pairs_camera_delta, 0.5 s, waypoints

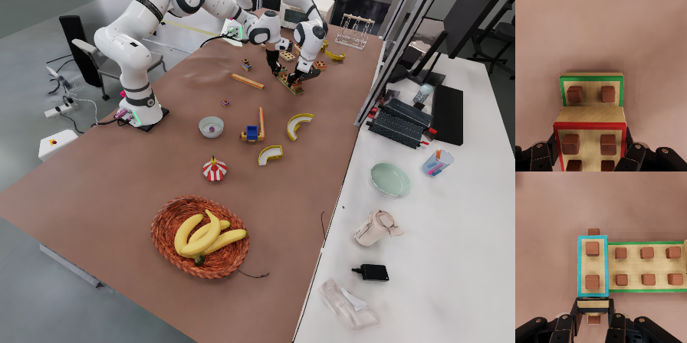R 108 -620 1469, 15 48 87, 51 72 -48, 31. L 223 -531 1422, -19 38 91, -86 38 -34, 64. Camera 851, 7 -59 -81

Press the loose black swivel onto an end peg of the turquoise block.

R: position x=+7 y=-3 z=+1 rotation rx=+0.1 ry=-0.6 rz=-0.1 grip=-31 | L: position x=-9 y=+4 z=-3 rotation rx=-0.2 ry=-0.6 rz=+0.0 grip=-40
